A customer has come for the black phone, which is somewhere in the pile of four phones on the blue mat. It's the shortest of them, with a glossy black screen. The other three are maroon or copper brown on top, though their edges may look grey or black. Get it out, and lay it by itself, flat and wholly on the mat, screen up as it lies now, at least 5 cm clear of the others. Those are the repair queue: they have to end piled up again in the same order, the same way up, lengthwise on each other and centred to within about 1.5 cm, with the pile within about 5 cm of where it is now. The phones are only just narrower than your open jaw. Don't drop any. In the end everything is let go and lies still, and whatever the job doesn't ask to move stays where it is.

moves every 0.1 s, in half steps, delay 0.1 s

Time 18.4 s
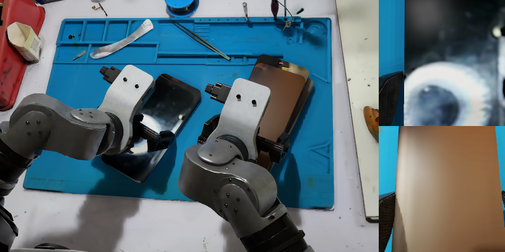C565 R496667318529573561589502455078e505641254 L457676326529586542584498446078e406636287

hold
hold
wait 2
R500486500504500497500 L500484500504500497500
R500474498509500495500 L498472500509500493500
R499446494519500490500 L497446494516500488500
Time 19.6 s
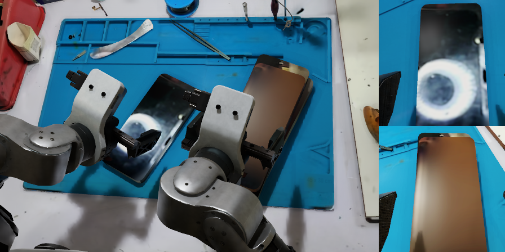C565 R492650314534555576590504457082e504642251 L455659322541570558584497445082e398638281

R508490499503502494500 L494468487511500491500
R506498499 L491478491509500495500
L493484493506500497500
Re479508493 L493488493
Re473510492 L493490493503498496500
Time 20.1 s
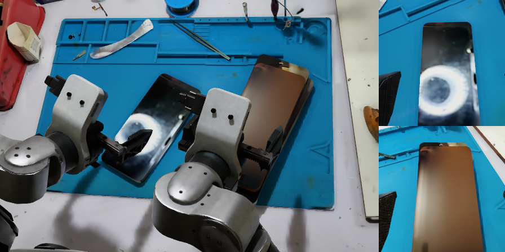C565 R493649314536554576590502456082e502643250 L454654321544564563583497445082e396638279

L493490493503498496500
L493490493504498497500
L495492495
L494498497
Re480506497 L494502499
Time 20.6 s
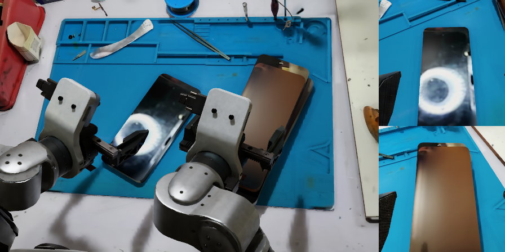C565 R494649314536553576590502456082e499644249 L453651320546561565583496445082e395638278

Re482506498 L496502497
L496502497
L496504497
L498504498
hold
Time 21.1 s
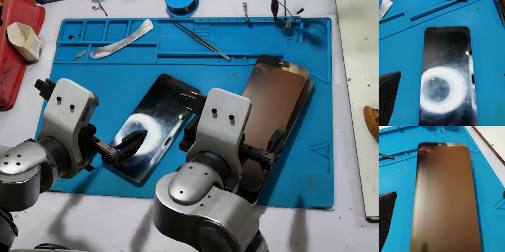C565 R494649314536553576590502456082e497645248 L453651320545561565584496445082e395638278

hold
hold
hold
hold
hold
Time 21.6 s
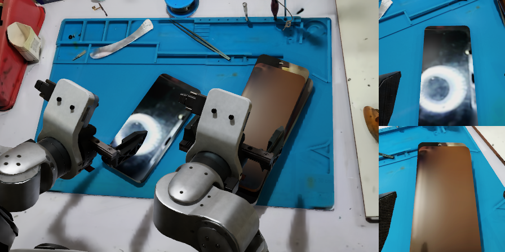C565 R494649314536553576590502456082e497645248 L453651320545561565584496445082e395638278

hold
hold
hold
hold
hold
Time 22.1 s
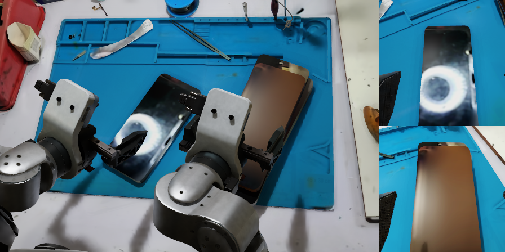C565 R494649314536553576590502456082e497645248 L453651320545561565584496445082e395638278

hold
hold
hold
hold
hold
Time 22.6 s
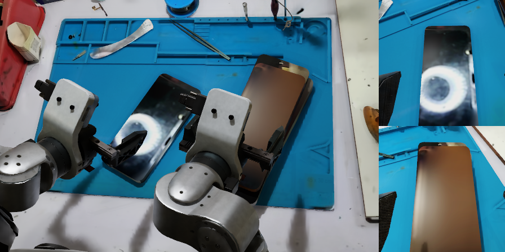C565 R494649314536553576590502456082e497645248 L453651320545561565584496445082e395638278

done
